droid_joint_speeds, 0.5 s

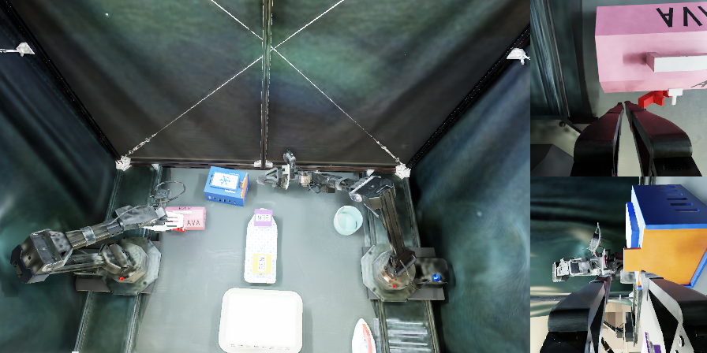R joints -53 40 12 -59 -69 122, 318 13 112, -3 100 0, 0 1 -100, 27. L joints 40 -27 61 8 51 -57, 128 347 61, 13 1 -99, 3 -100 -1, 0. Camera -220 6 1255, 43 -1 -90, 2 -100 2

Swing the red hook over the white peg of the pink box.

[0.00, 0.00, 0.00, 0.00, 0.00, 0.00, 0.56, -0.08, 0.05, -0.05, 0.01, -0.01, -0.06, 1.00]
